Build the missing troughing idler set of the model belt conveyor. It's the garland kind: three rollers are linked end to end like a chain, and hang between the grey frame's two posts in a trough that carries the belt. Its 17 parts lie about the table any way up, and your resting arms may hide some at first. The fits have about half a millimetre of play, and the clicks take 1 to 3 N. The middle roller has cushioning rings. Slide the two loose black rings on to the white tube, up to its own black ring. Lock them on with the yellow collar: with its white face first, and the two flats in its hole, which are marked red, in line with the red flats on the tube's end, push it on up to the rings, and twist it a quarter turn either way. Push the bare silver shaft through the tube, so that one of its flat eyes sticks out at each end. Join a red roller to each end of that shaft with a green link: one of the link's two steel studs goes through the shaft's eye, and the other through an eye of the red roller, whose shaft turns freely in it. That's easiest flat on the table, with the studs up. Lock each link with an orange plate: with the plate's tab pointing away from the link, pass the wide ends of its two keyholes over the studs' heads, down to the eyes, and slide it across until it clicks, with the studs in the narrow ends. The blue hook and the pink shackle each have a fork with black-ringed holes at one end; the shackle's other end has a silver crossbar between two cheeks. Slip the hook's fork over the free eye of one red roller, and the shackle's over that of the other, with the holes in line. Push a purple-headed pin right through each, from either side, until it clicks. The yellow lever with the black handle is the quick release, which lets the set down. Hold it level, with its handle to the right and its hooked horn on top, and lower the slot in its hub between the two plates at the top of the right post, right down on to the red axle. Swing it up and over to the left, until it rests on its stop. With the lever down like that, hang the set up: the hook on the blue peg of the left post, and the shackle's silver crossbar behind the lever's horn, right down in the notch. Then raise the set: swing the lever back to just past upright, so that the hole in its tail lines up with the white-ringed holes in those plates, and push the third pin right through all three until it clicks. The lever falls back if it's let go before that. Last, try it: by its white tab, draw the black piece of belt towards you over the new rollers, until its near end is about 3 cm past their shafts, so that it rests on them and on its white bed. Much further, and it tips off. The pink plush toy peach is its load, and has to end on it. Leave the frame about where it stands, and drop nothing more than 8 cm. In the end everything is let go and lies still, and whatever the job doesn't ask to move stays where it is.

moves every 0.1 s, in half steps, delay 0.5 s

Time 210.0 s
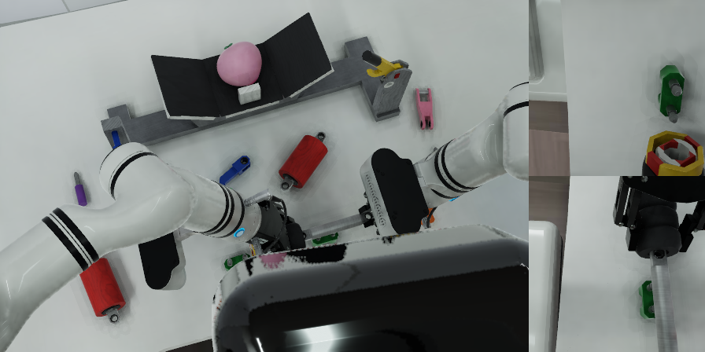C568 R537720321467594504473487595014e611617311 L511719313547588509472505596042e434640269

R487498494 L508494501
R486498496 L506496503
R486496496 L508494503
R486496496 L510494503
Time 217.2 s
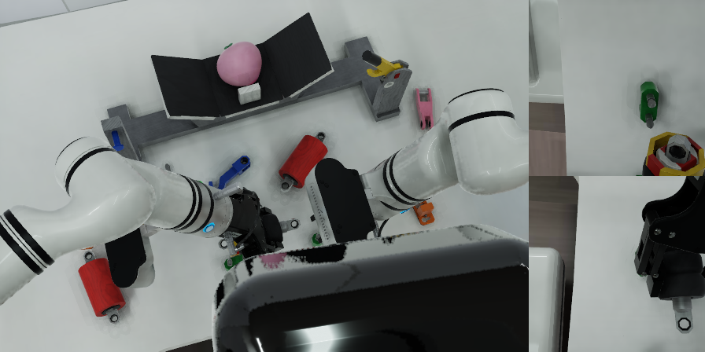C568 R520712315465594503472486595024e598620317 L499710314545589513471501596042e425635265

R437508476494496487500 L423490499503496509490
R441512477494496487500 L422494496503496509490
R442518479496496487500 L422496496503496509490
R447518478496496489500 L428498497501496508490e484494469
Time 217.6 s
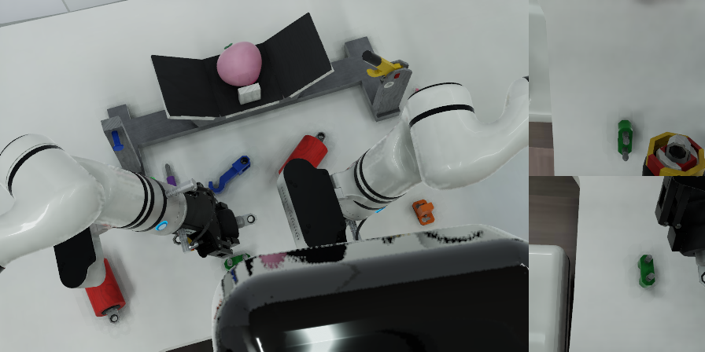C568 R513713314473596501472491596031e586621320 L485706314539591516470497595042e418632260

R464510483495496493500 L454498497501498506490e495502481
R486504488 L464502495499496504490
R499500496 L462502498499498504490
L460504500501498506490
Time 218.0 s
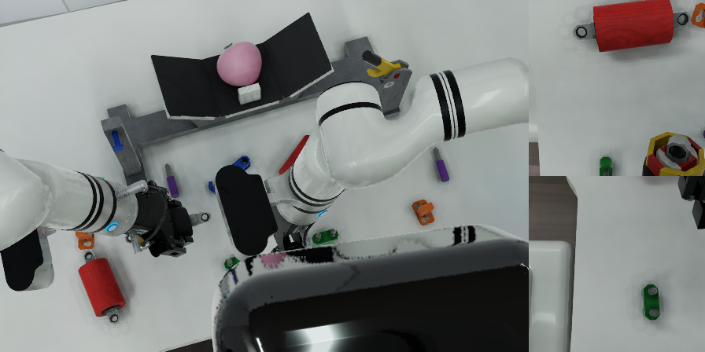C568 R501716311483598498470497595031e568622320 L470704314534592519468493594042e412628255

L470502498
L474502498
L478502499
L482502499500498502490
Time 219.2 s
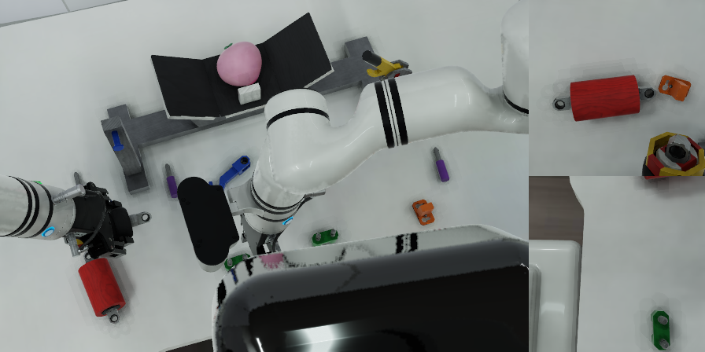C568 R497717309486599495468500595031e559621319 L454703314529594521466489594042e408625248

L496502497
L496502497
L496502497
L496502499
L496502499
L496502499
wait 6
R486520496502502498500
R475534494
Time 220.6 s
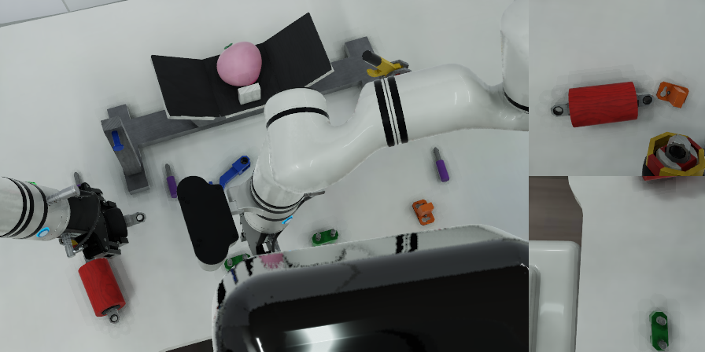C568 R497717309486599495468500595031e558621319 L453704313528594521466490593042e408626248

R472534488
R481522491
R491520493
R492522497
R494522497e483500493
R497518495e484496496
R494510497
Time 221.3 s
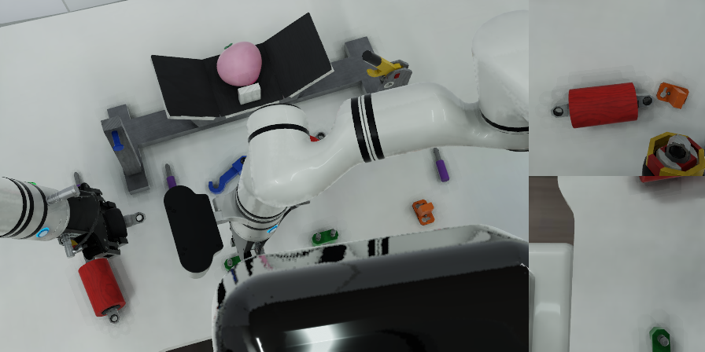C568 R492723308486599496470500595031e554624316 L453704313528594521466490593042e408626248

R496510497
R496512497
R498512498
R499512496
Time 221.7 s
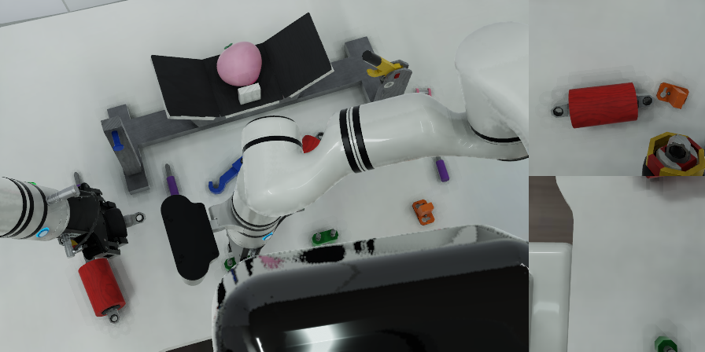C568 R491727308486599496469499595031e551625314 L453704313528594521466490593042e408626248

R501510496e488496496
R501504496500500498469e490494499
R498498502502500498469
R500500502500500500482
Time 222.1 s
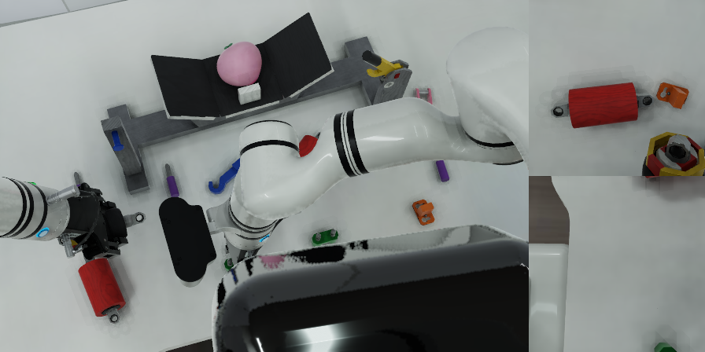C568 R491729308486599497469499595031e550625314 L453704313528594521466490593042e408626248

R500502500500500500486
R500502500500500500485
R500500500500500500485
hold
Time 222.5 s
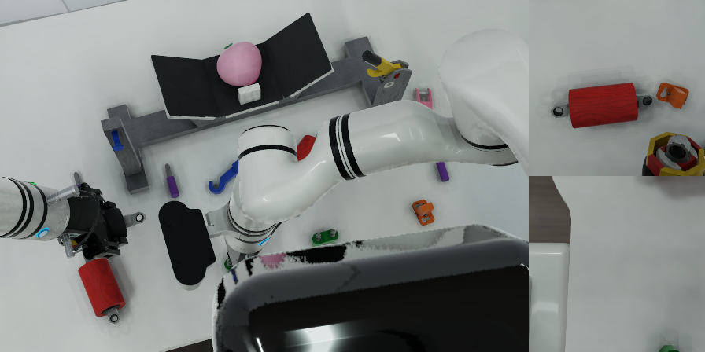C568 R490730307487599497470499595016e549625313 L453704313528594521466490593042e408626248

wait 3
R504474501
R508446501
R507468509500502500490
R507502509
R506514501
R505514497500502500490
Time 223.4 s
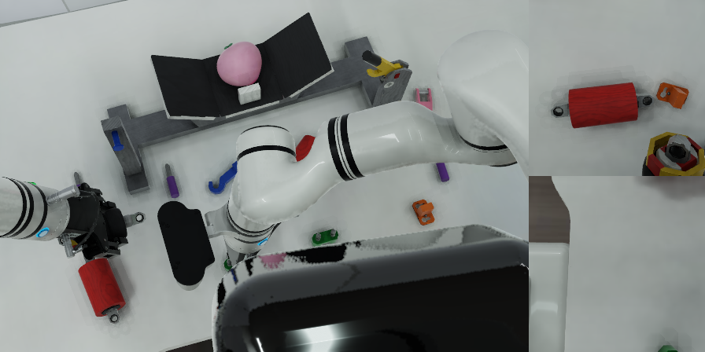C568 R491728306487599496469500595016e549624314 L453704313528594521466490593042e408626248

R504512499
R502512498
R502512498
R502508500
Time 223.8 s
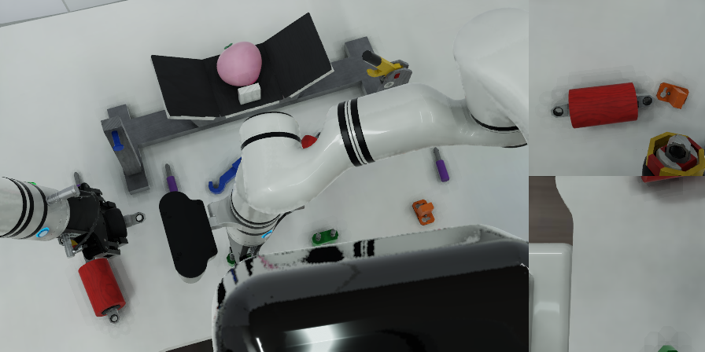C568 R492725307487599496470500595016e551622316 L453704313528594521466490593042e408626248

hold
hold
hold
hold
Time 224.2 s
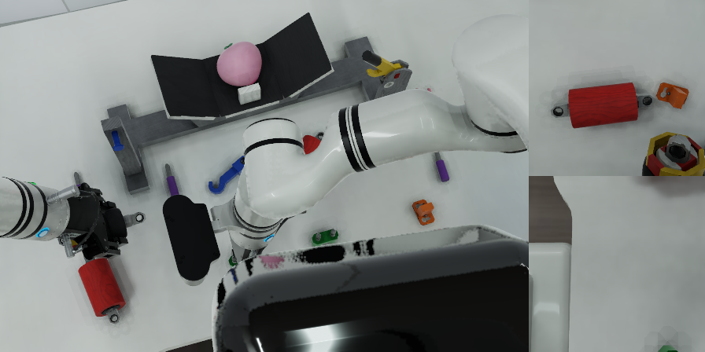C568 R493727307487599497471499596016e551623315 L453704313528594521466490593042e408626248

R500506498
R502510498
R502506500
R500506502
R500506500
R500506498
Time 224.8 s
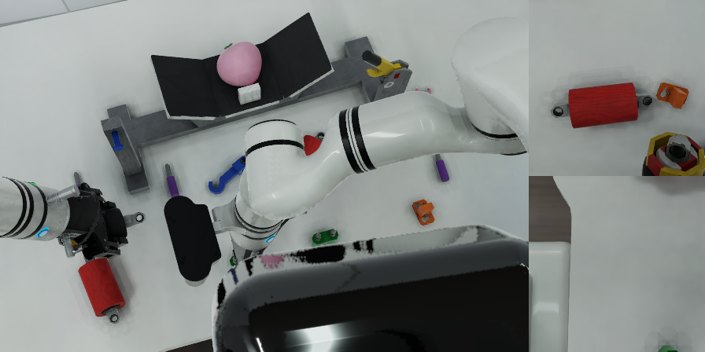C568 R493728307487599497471499596016e551624315 L453704313528594521466490593042e408626248

R500506500
R500504500
hold
hold
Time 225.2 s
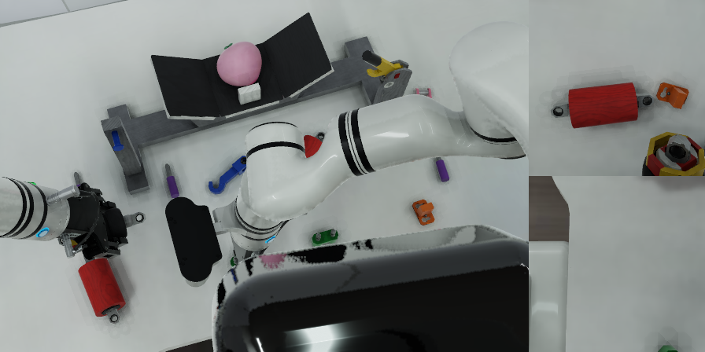C568 R493730308487599497471499596016e551624315 L453704313528594521466490593043e408626248

hold
R500500500500502500514
R500500500500502500511
R500500500500500500508
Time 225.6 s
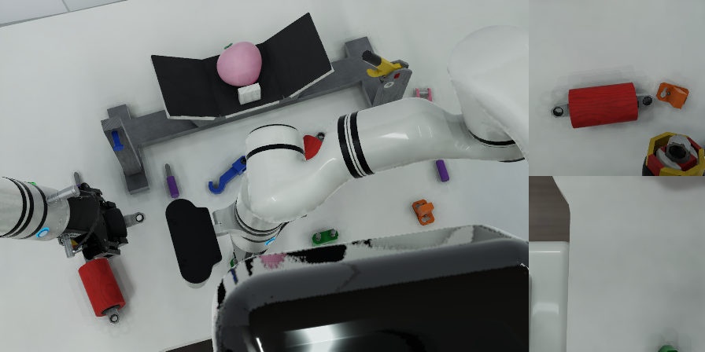C568 R493730307487599497471499596016e551625314 L453704313528594521466490593043e408626248

hold
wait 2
R502486500
R504472501
R505462507
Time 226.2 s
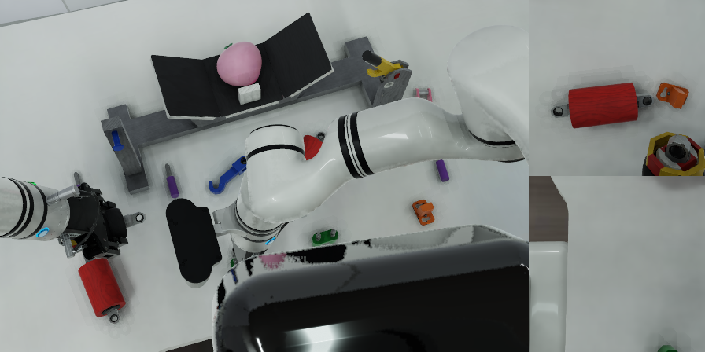C568 R493730308487599497472499596025e551624315 L453704313528594521466490593043e408626248

R507458507
R505474507
R501492506
hold
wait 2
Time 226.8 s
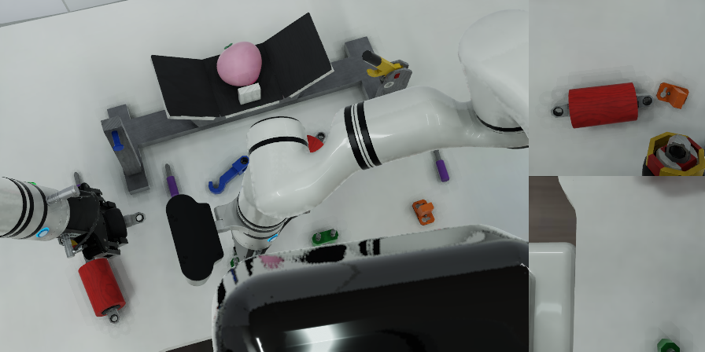C568 R494724307487599496471500596025e553622317 L453704313528594521466490593043e408626248

hold
R511486518502494500530 L531498499500502498490
R523472534504486501530 L561498499499502494490
R523476536504490501518 L557498500499504494490
R525478536504490499500 L552500502499504494490
R529472539504484499500 L564504502497504493490
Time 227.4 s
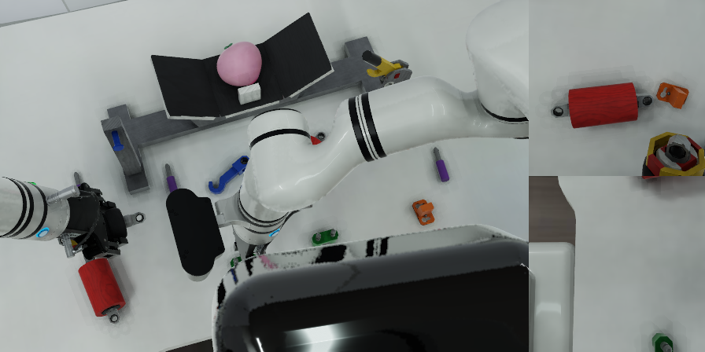C568 R494723308487599497471499596025e554620318 L453704313528594521466490593043e409626248

R531466547506482499500 L577504499497504491490e535534525
R521478534504490501500 L550500501499502494490e526528514
R523480534504490499500 L553504500497502493490
R528476541504484499500 L563510501497502493490
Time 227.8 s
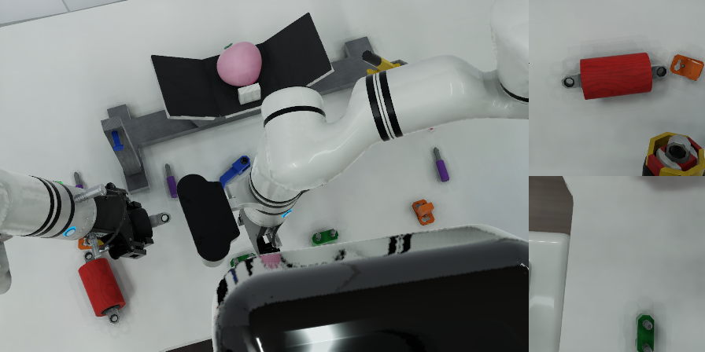C568 R498718313487599498462497592054e558616321 L463704313531593519466492594043e412629251

R533472551506482499500 L577512499497504491490
R523482534504490501500 L550508501499502494490
R526484532504490499500 L550510501499502494490
R530482541504482499500 L560518503499502494490
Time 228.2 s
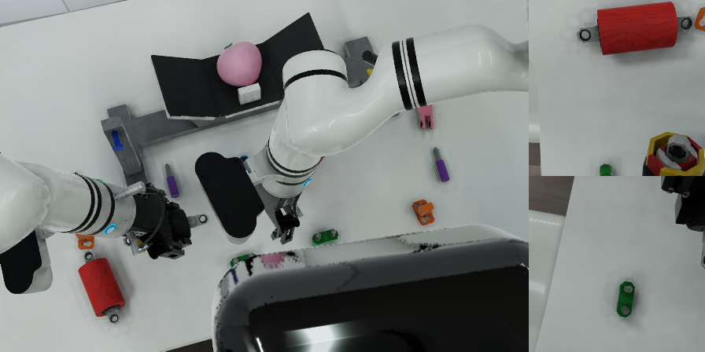C568 R503712321488599500452494587054e563611324 L475705313536592517467496594043e417634255

R535478552504482499500 L577518501499504492490e551534512
R525486534504490499500 L550510501499502494490e538526504
R525490534504490499500 L551514498497502493490
R532488543504482499500 L559526499497502493490
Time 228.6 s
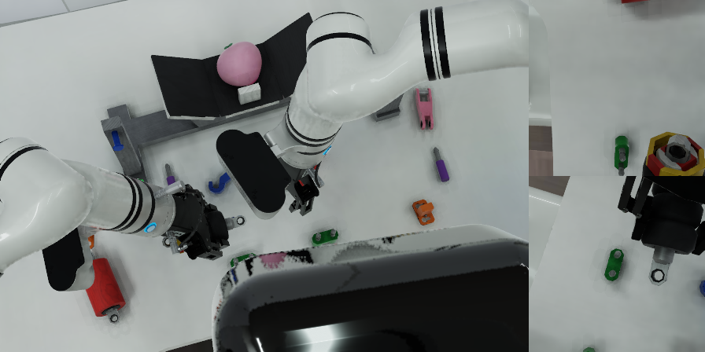C568 R508708329488599502442492581054e568607325 L487708313540590515468499595043e423638259

R537486552506484499500 L569524500499504492490
R526492532504490499500 L546514501499502494490
R522494528502492498500 L530512500
R522494530502488498500 L526514500501502496490
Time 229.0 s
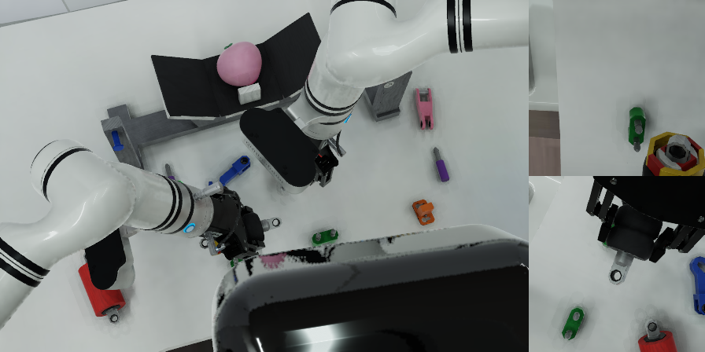C568 R513705336489599503432490572054e573605326 L498711313544589513469502595043e430642261

R524496532502490498500e516506498 L524512500
R517498523502492498500e514508498 L518510501
R518500517502494498500 L516508500
R512498514502494500500 L514506500498500498490e496492514
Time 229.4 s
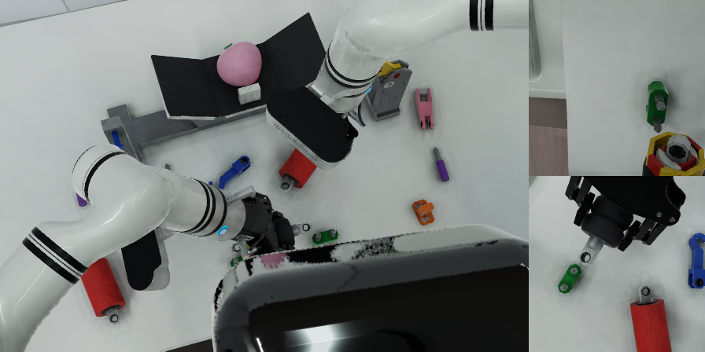C568 R519703344489599505424488564054e576603327 L508716313548587511471504596043e436645262

R512498514 L512504500e492488515
R507500509500498500500 L501502504
R503500505 L500506502
L500510500
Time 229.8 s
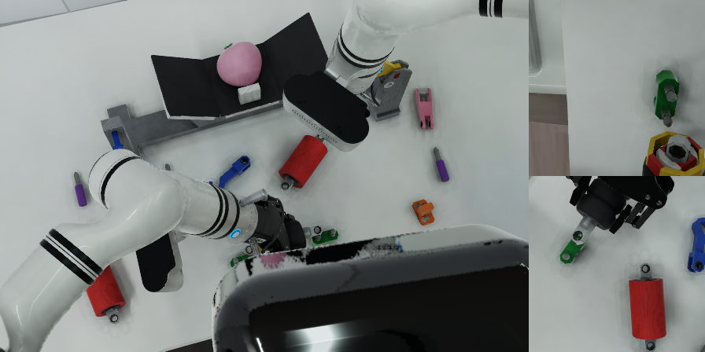C568 R522702350490599506420488558054e578603327 L512718313549587511472504596043e438646263

L502510500
L504510499
L502506498e491492509
Le491490509
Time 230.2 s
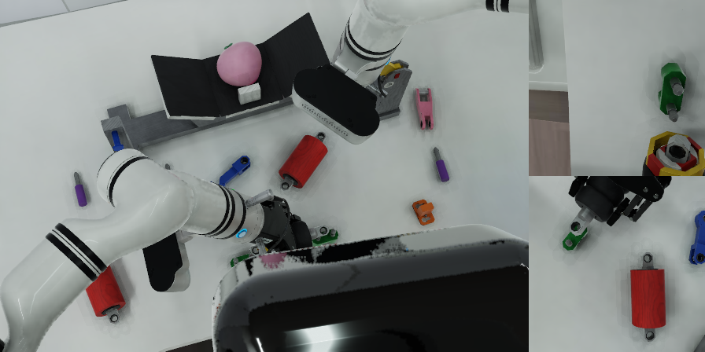C568 R524701352490599507419488557054e579603326 L513719314550586510472505596043e438645264

L497498504
hold
hold
R504506474495514503460
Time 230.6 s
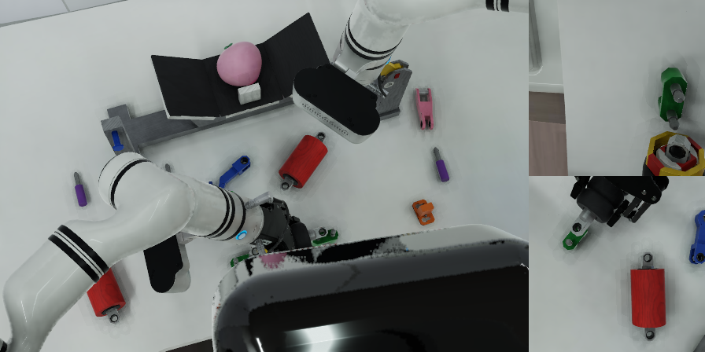C568 R524701352490599507419488557054e579603326 L513721313550586510472506596043e438645264

R508514447491528505460
R513520441491534505460
R513524443491534507478
R511528441489532506494
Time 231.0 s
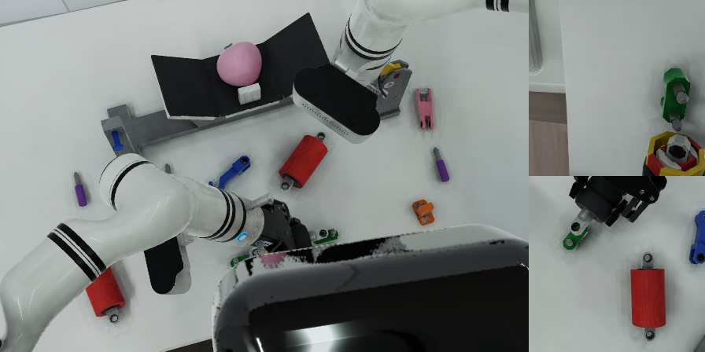C568 R524701352490599507419488557054e580604326 L513721313550586510472505596043e437644265

R513532441487532504500
R507520467493518503500
R507524467493518503500e520530487
R505532452491528505500
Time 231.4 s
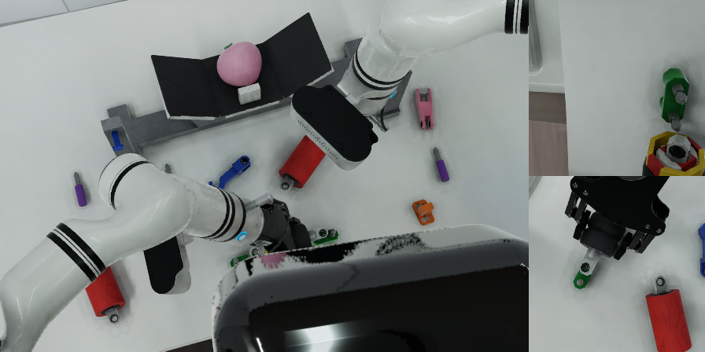C568 R525705339486599502435489575000e585606325 L513721313550586510472505596043e437644265

R508528457491518503500
R505526468494514501500
R504528470494518501500
R503526466493516503500
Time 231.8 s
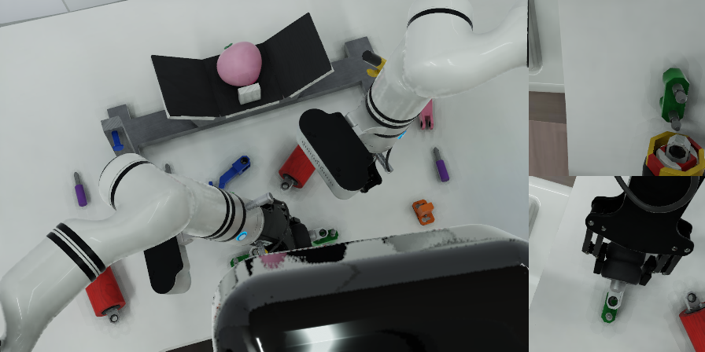C568 R526710330483599499451492587000e589610323 L513721313550586510472505596043e437644265

R502520476495514503500
R498520484498506502500
R496518489498502500500
R493516493
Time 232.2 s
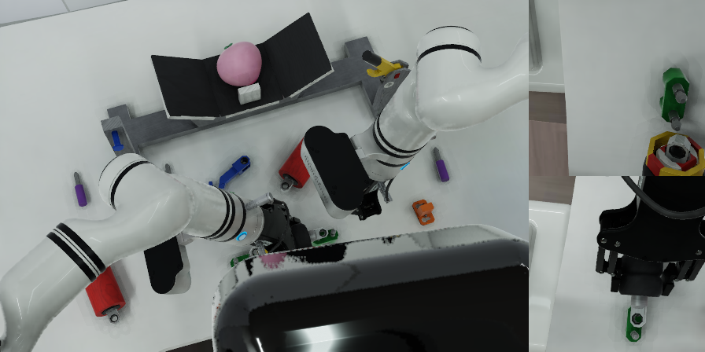C568 R528716322482598496464497593000e592616321 L513721313550586510472505596043e437644265

R495514495500504500500
R496510497
R494508497
R492508499
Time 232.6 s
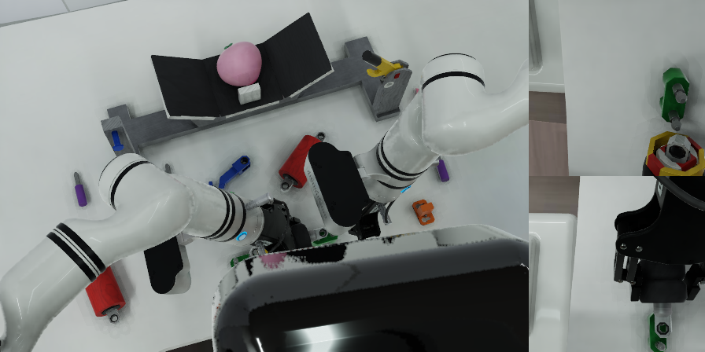C568 R527720318480598494469499595000e593619319 L513721313550586510472505596043e437644265

R490508497
R492506499
R496502501
hold
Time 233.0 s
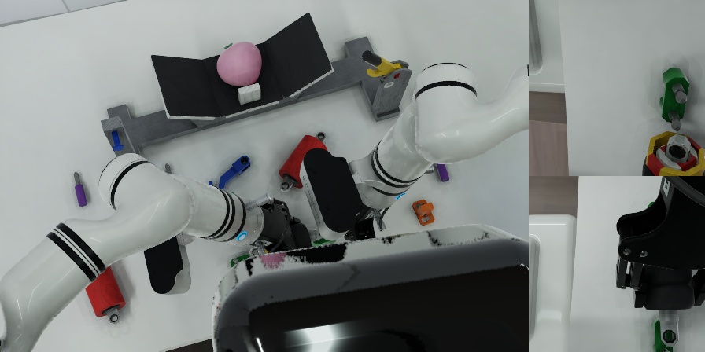C568 R526722317480598494471500596000e592621319 L513721313550586510472505596043e437644265

hold
hold
R496500501
R494500499
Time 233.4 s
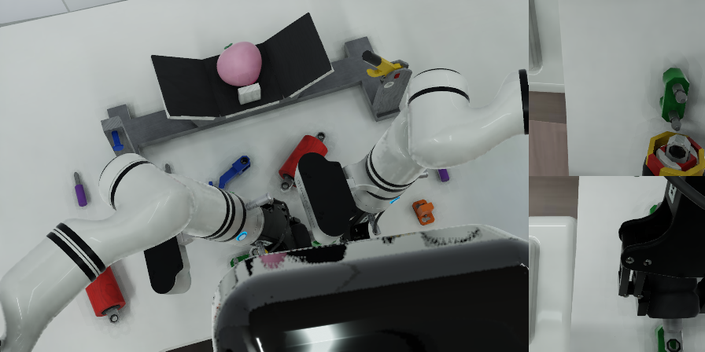C568 R525723316480598494471500596000e591622318 L513721313550586510472505596043e437644265

R492500497
R492500497
R492502499
R492502499
R506482503
R519464509500496500500
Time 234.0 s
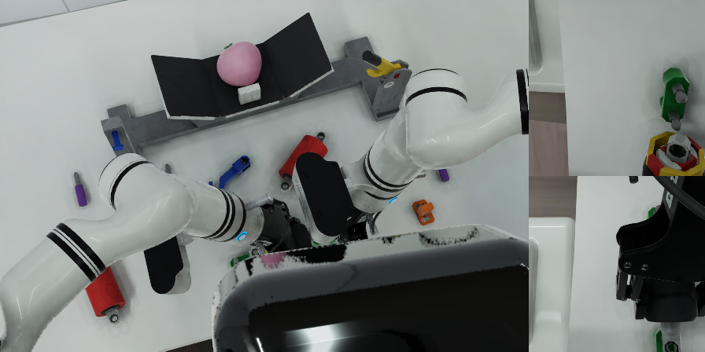C568 R524723316480598495471499596000e590622319 L513721313550586510472505596043e437644265

R516454539507484497540
R507450562513472496540
R498450570515470496540
R500456569513470496525
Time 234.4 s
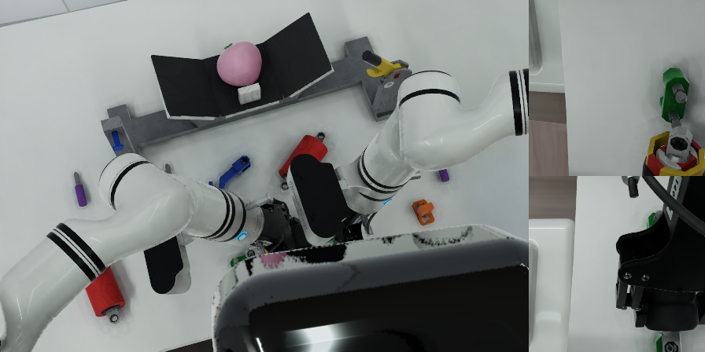C568 R523721316480598494471500596000e589621319 L513721313550586510472505596043e437644265

R496462566513468496512
R496468564511470494500
R497480536507482497500
R495484532507484497500
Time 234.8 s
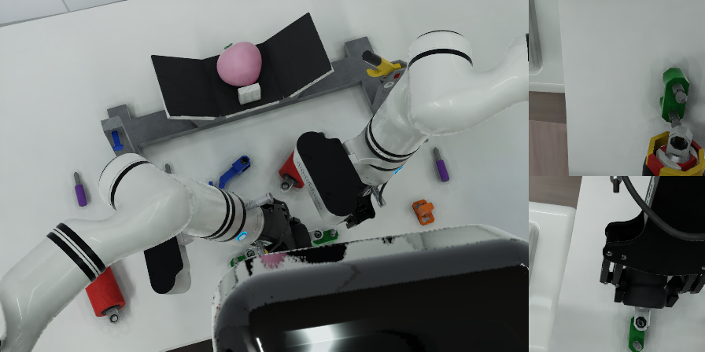C568 R525712326483598498454494589042e589613322 L513721313550586510472505596043e437644265

R498486538507478495500
R496486540507482497500
R497492518502490498500
R498494516502492498500
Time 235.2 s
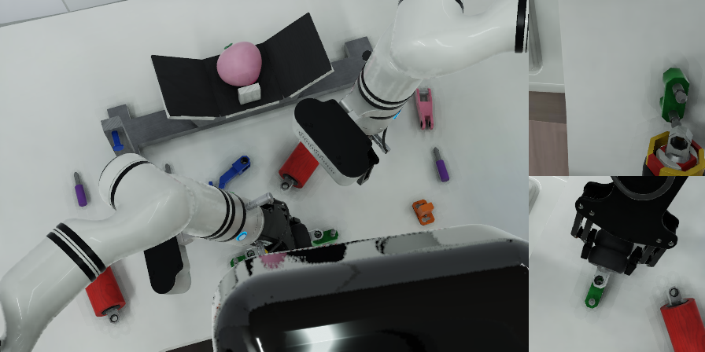C568 R524705338486599502437489577054e585607325 L513721313550586510472505596043e437644265

R497494518502488498500
R497496518502490498500
R498498514502492498500
R497496510502494498500
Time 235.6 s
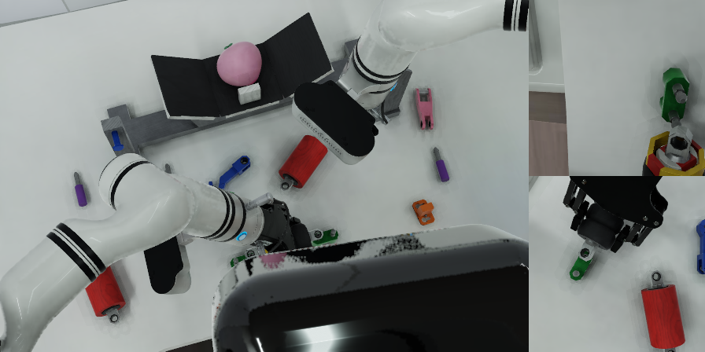C568 R524703345488599505427488568054e583605326 L513721313550586510472505596043e437644265

R497496508502494498500
R499498508502494498500
R500498510502496498500
R499498510500494498500
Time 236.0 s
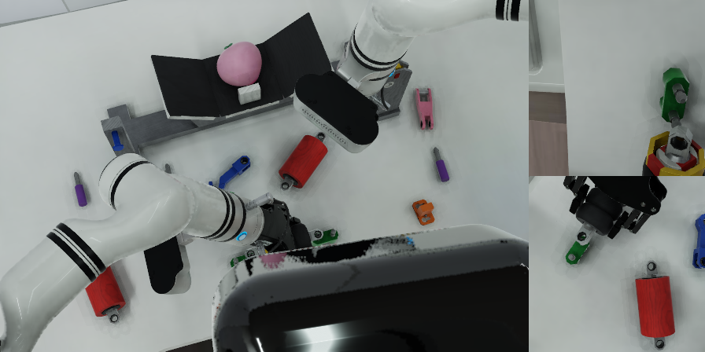C568 R524702349489599506422487561054e581605326 L513721313550586510472505596043e437644265

R499500506
Re500510498
hold
R505504497
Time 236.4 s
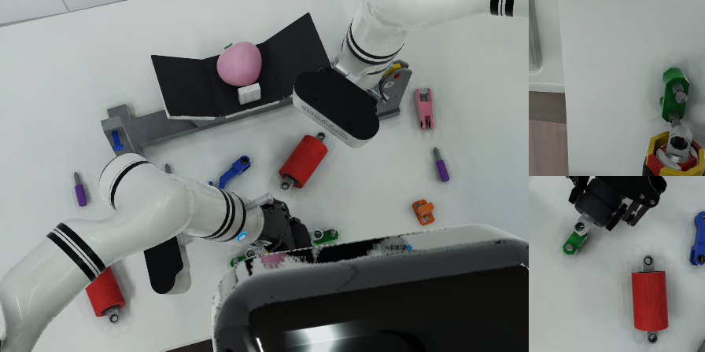C568 R524702351489599507420487558054e580604326 L513721313550586510472505596043e437644265

R502502498
hold
hold
L502500500487500494490
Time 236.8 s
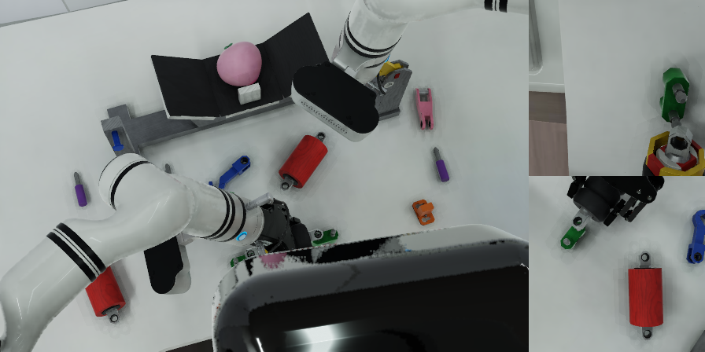C568 R523701352490599507419487557054e579605326 L513721313550586510472505596043e437644266

L502498500473500490490
L504496503468500487490
L508494499468500487490
L508494499481500493490
L510494498494502497490
L505498497
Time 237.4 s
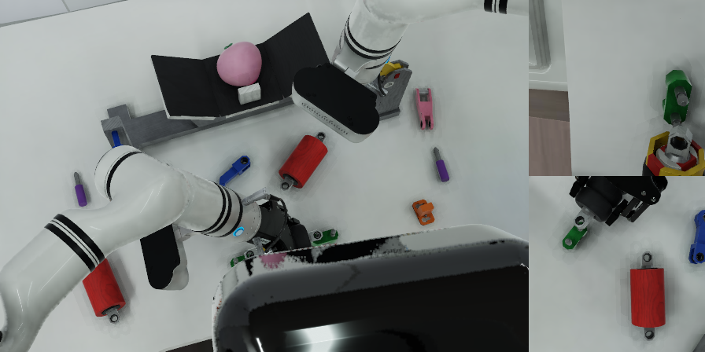C568 R524701352490599507419488557054e579605326 L512722314553585502472515595043e439642269

hold
hold
hold
hold
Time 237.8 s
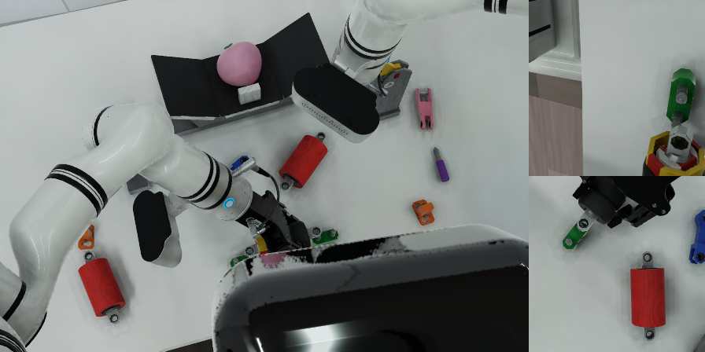C568 R524701352490599507419488557054e579605326 L513721314557581490473530592043e443639276

L502502498
L502504498
L502508498
L500510500
L500510500
L502512500
L502508500
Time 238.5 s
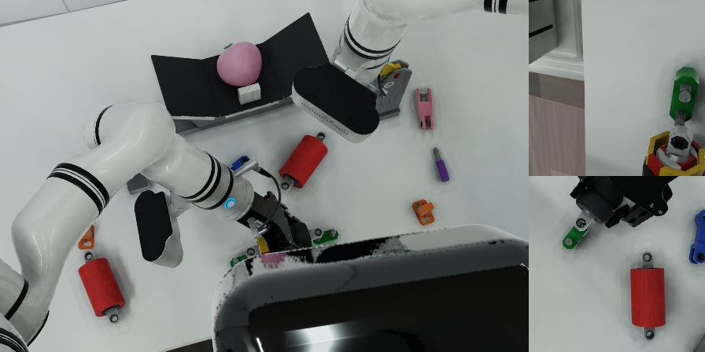C568 R524701352490599507419488557054e579605326 L513721313557581490474530592043e443639276

L502508500e493494505
L500510500e495492505
L495510505
L497510504
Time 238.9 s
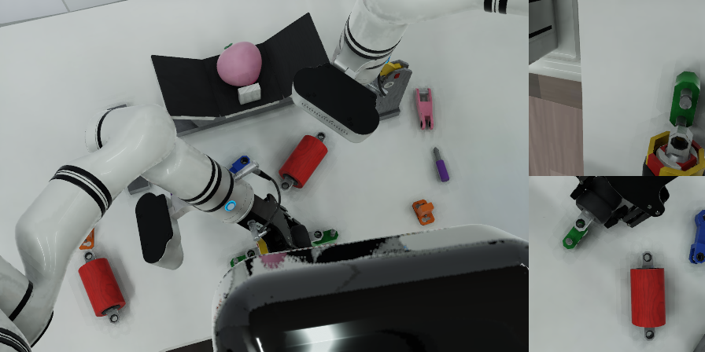C568 R524701352490599507419488557054e579605326 L513724313557581490474530592043e444639276

L502508500
hold
hold
hold
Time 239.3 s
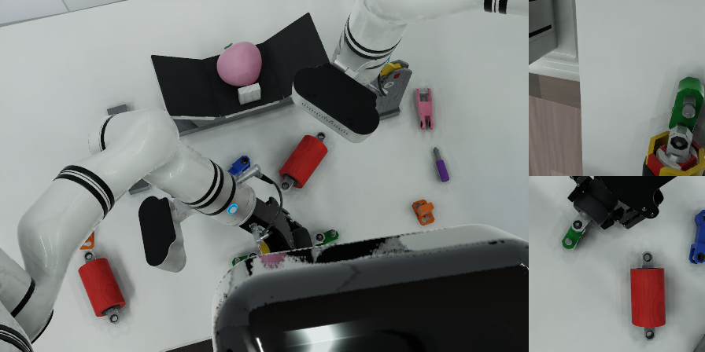C568 R524701352490599507419488557054e579605326 L513725313557581490474530592043e445639277

hold
L500500502500500500514
L500500502500500500513
R490522488 L498470500502500500511
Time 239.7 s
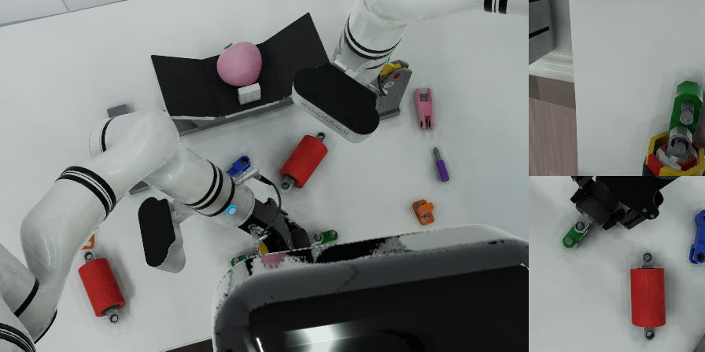C568 R524701352490599507419488557054e579606326 L513726313557581490473530592043e445639277

R479542479 L496440497
R483532481 L488462500
R482536483 L468478495507510505500
R480554483 L459470488511518508500
R478556474500500502500 L457472490511518508500
R479556479 L449478486513522510500
